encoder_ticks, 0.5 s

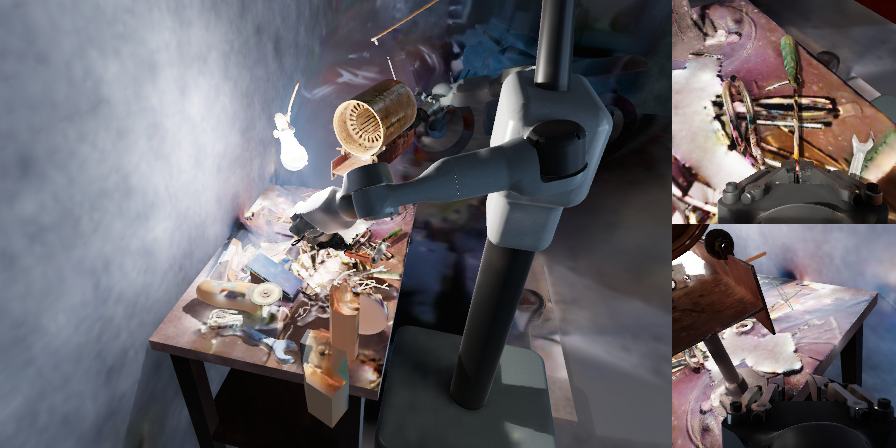R joints 94 -14 -140 53 58 2 -77, 415 -574 185, 57 63 -53, 64 -75 -20, 27. L joints 166 78 -87 -52 -46 -19 58, 426 -53 28, -41 -53 -74, -82 57 4, 5. Camera 210 1049 925, 21 -80 -57, -97 -25 0
3118,1885,456,2653,2711,2070,1173,27,3939,2931,1058,1458,1523,1834,2703,5

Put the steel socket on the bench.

3118,1885,456,2653,2711,2070,1173,28,3840,2764,1078,1381,1444,1752,2703,0
